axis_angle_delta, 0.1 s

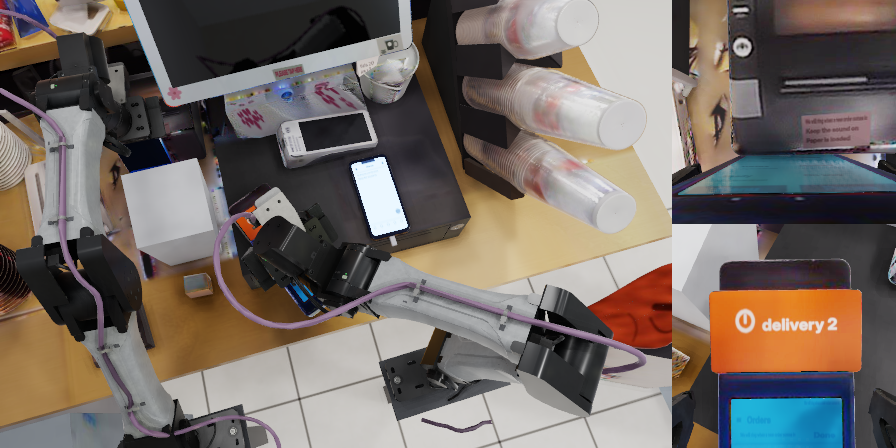R 263 -13 164, 66 27 -70, 38 -92 0, 89. L 526 187 159, 36 -2 -93, -5 -100 0, 89. Camera -26 -26 963, 33 -10 -94, -28 -96 0

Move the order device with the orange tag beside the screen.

right position: 0.0 0.0 0.0; rotation: -0.13 0.71 0.69 0.1; gripper: 8.9
left position: 0.3 -0.1 0.5; rotation: -0.09 -0.98 -0.17 1.1; gripper: 8.9
